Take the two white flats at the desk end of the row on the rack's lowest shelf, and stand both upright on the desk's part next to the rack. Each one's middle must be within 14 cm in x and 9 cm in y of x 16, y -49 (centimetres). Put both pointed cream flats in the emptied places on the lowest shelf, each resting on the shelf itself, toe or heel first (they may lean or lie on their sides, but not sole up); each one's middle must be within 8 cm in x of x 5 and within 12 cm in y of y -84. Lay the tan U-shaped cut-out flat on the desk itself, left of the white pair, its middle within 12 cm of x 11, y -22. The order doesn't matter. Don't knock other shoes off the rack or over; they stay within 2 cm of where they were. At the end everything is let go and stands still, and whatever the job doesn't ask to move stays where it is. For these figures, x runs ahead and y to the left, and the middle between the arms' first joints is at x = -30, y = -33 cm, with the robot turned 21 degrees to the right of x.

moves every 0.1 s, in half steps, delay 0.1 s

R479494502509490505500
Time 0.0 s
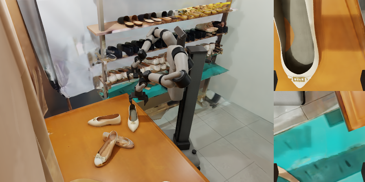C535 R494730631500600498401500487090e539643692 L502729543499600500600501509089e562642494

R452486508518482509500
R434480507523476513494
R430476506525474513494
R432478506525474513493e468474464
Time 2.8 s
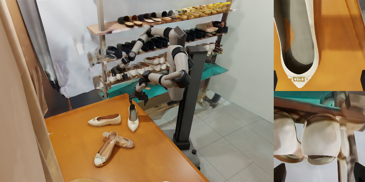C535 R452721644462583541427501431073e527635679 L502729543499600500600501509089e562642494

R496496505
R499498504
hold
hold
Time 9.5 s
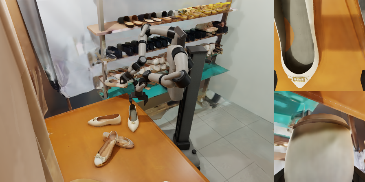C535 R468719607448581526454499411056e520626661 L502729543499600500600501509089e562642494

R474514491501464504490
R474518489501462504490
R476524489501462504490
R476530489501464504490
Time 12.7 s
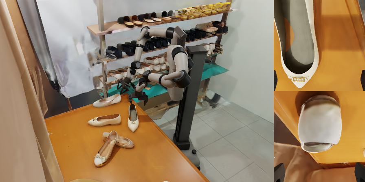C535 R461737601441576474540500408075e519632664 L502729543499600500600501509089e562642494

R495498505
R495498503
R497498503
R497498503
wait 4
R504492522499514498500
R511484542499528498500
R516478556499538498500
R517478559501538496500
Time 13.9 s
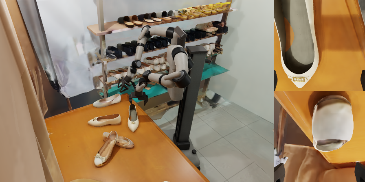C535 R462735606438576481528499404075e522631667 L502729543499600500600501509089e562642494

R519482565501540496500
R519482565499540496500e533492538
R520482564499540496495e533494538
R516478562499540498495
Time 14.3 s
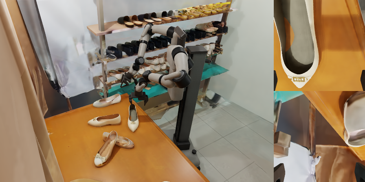C535 R465731618437578499501500400074e527628673 L502729543499600500600501509089e562642494

R519480559499540496495
R519480559499540496500
R513478559499540498500
R511478557499540498500
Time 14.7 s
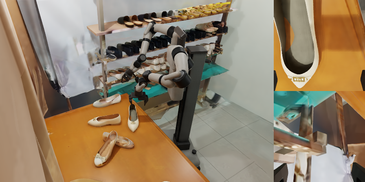C535 R468727631442579517473500404068e533626678 L502729543499600500600501509089e562642494

R507478558499540498500
R503480557499540498500
R496484559499540498500
R494488552499536498500
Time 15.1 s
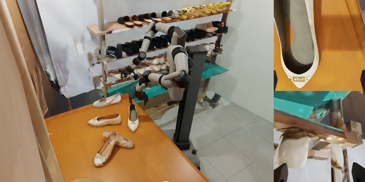C535 R469723643450581532447500415068e537625680 L502729543499600500600501509089e562642494

R495494534499524498500
R492500529499520498500
R491502526499518498500
R488500528501518498500
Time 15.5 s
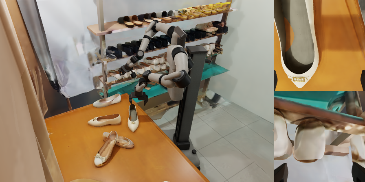C535 R466721650457581539433500426068e537625681 L502729543499600500600501509089e562642494

R492502521501514498500
R494504515499512498500
R497502510499508498500
R496502507500506500500
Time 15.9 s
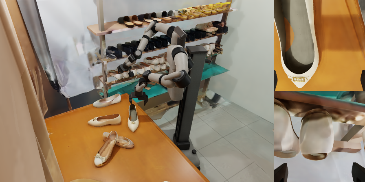C535 R464720654461581543427501432068e536626681 L502729543499600500600501509089e562642494

R496504505500506500500
R496504507499508498500
R495504503499506498500
R495504503501504498500
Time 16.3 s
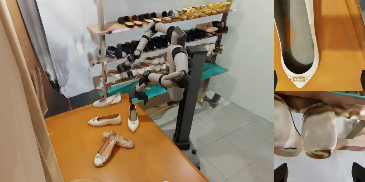C535 R463720657463581545423501436068e536626681 L502729543499600500600501509089e562642494

R500506500
R501504496
R502504492
R502504494
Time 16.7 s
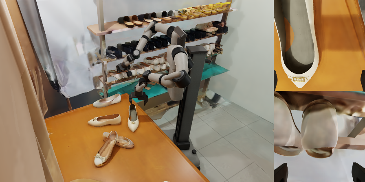C535 R462720657464581546422501437068e535626681 L502729543499600500600501509089e562642494

R502504494
R502504494
R502504494
R501502496
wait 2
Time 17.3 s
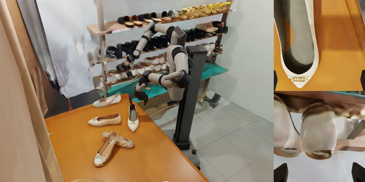C535 R462721657464582546423502437068e535627681 L502729543499600500600501509089e562642494

hold
R490524514498500501492
R480550528498500501492
R484548527
R489540516
R483534510
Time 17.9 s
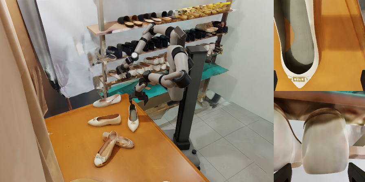C535 R460729662466582546421502438060e533631681 L502729543499600500600501509089e562642494

R482526512
R495520509
R496506499
R496500499
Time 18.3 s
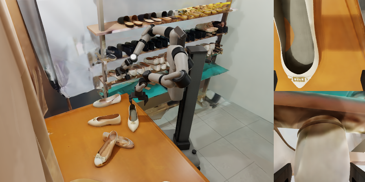C535 R458733663465582545422501438060e531634681 L502729543499600500600501509089e562642494

R496500499500496500460
R496500499502496501460
R498500499502498501460
R498500499500500500460
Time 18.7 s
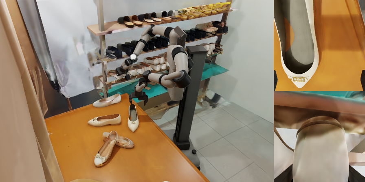C535 R458733663465582545423501437049e531634681 L502729543499600500600501509089e562642494

R499500502500500500460
R499500502500500500460
R501480490
R500460477
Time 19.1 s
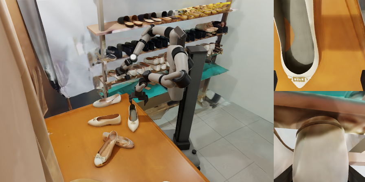C535 R457733663465582545423501437048e531633680 L502729543499600500600501509089e562642494

R516458459
R528466450
R543482448
R546492444
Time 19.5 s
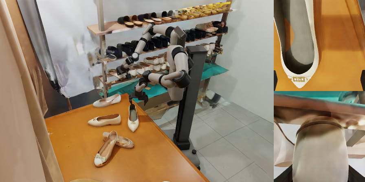C535 R463727654465582545422501437048e531630679 L502729543499600500600501509089e562642494

R540490445
R535488439
R536490437
R535494439
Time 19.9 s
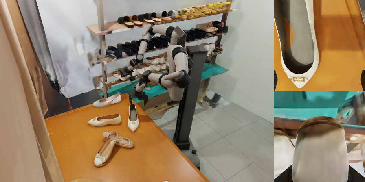C535 R471725643465582545422501437048e529630676 L502729543499600500600501509089e562642494

R536494437
R536494437
R534494437
R532496444
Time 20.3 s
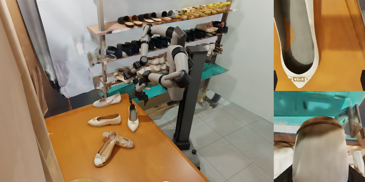C535 R477725632465582545422501437048e524630671 L502729543499600500600501509089e562642494

R527496455
R523496463
R513496475
R512496480
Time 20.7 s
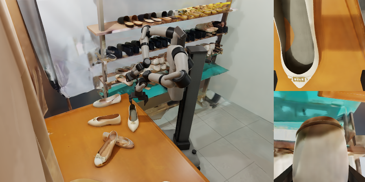C535 R482725624465582545422501437048e520631665 L502729543499600500600501509089e562642494

R512498485
R513498483
R511496484
R509496488e495488480
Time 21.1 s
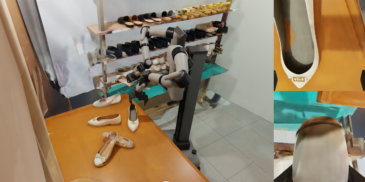C535 R484724621465582545423501437048e518632662 L502729543499600500600501509089e562642494

R507496489e496488478
R506498487
R505498489
R506498493
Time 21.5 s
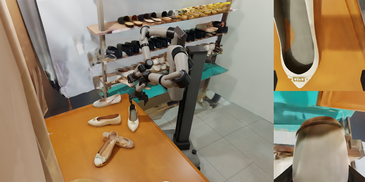C535 R486724618464582545423501436048e518630659 L502729543499600500600501509089e562642494

R504498499
hold
hold
R503500503
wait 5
R490500483500486500490
R480502466500472500490
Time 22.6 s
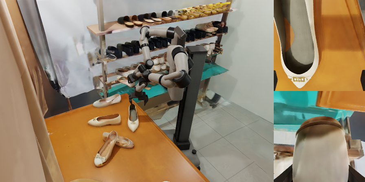C535 R486724617464582545424502436048e517630658 L502729543499600500600501509089e562642494

R474502451499464502490
R468500450499462504490
R467498445497460503490
R467498445497460503490
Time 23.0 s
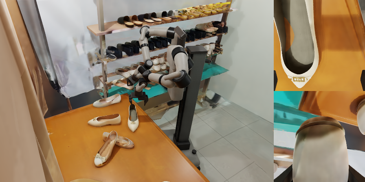C535 R482726608454582534444503417048e517630657 L502729543499600500600501509089e562642494

R465496445497462503490
R465496445497462503490
R466496443497460503490
R466496443497460503490
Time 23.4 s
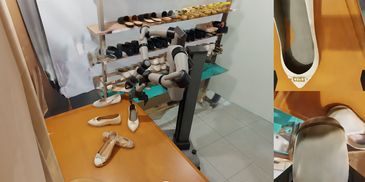C535 R477727600448583521466502406049e517629657 L502729543499600500600501509089e562642494

R468498443497460503490
R468500443497460503490
R470508444497462503490
R468516442497462503490
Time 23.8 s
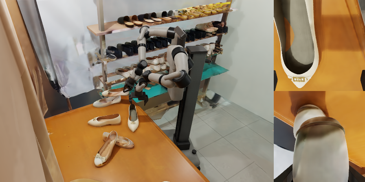C535 R471728589443582504496502400049e515630654 L502729543499600500600501509089e562642494

R474534445498464501490
R479546449498466501490
R485558456498470499490
R490566462498474499490
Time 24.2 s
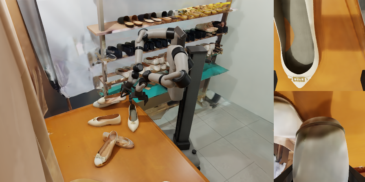C535 R465736579443581489519501402049e512636649 L502729543499600500600501509089e562642494

R492566469498478499490
R498560477499484498490
R503552482499490498490
R501534488500494500490
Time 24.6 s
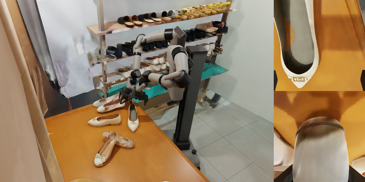C535 R464748575445582483529500404049e510644645 L502729543499600500600501509089e562642494

R504524493
R504510493
R503506497
R503504497498498499521
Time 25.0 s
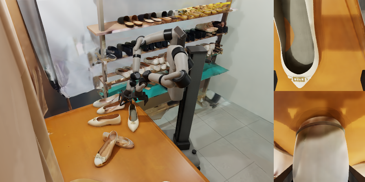C535 R464750575444581483530501405049e509646644 L502729543499600500600501509089e562642494

R505504497498498499521
R505504497498498499518
R504506499
R502504501
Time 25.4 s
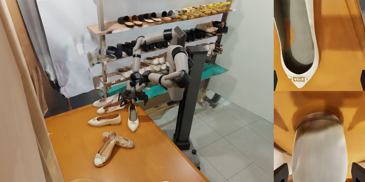C535 R464750574444581482530500405067e509646644 L502729543499600500600501509089e562642494

R502502501
hold
R519466507
R540432513
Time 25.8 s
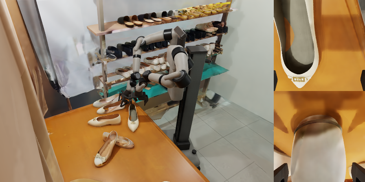C535 R465750574445581482531500405067e509645644 L502729543499600500600501509089e562642494

R537422516
R517430521
R505464520
R499488512
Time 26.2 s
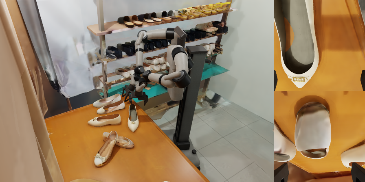C535 R473736576445581480533499405067e512635649 L502729543499600500600501509089e562642494

R498500508
R498500508
R498500508
R496500507
R496500505
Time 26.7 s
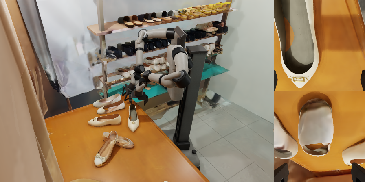C535 R473737576445581481532500405067e513634649 L502729543499600500600501509089e562642494

hold
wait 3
R513506527500512500500
R529510554500524500500
R539516563502526499500
